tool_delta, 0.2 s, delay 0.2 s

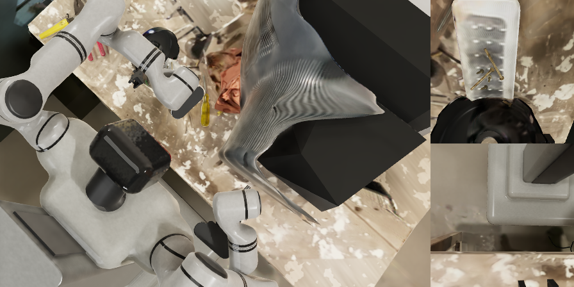R 33 1248 80, -5 100 4, -75 -6 65, 31. L -209 1225 442, -42 82 39, -70 -2 -72, 3. Camera 1345, 0 98 20, 100 0 0

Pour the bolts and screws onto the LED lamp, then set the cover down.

R500500500500500500501 L496498503503491499497
